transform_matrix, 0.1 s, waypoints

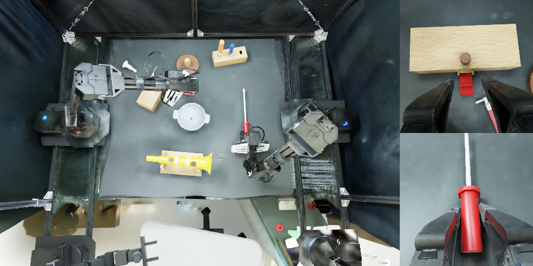R -27 -220 14, 89 2 -45, 2 -100 0, 22. L 132 122 82, 28 56 -78, 89 -45 0, 35. Camera -266 -8 1058, 21 -1 -98, -1 -100 1
right matrix: 0.446 0.019 0.895 -0.027 0.009 -1.000 0.017 -0.220 0.895 0.001 -0.446 0.014; gripper: 0.022
left matrix: 0.348 0.895 0.279 0.132 0.697 -0.446 0.561 0.122 0.627 0.000 -0.779 0.082; gripper: 0.035

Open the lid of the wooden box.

right matrix: 0.448 0.007 0.894 -0.027 0.004 -1.000 0.006 -0.220 0.894 0.000 -0.448 0.014; gripper: 0.001
left matrix: 0.346 0.894 0.284 0.136 0.685 -0.447 0.574 0.134 0.641 -0.004 -0.768 0.089; gripper: 0.034
